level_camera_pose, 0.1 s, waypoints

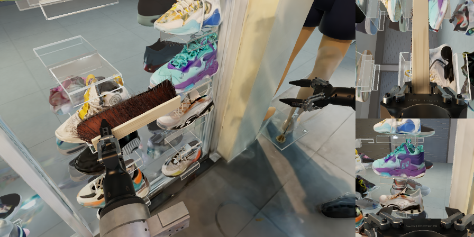R 324 411 529, -80 28 53, 56 1 83, 103. L -149 336 305, -36 -2 93, -1 100 1, 33. Camera 1159, 0 71 71, 100 0 0
R581603382420528553556501583103 L463584326464498593499600501033

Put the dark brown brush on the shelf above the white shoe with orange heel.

L472602334460498591499600502000
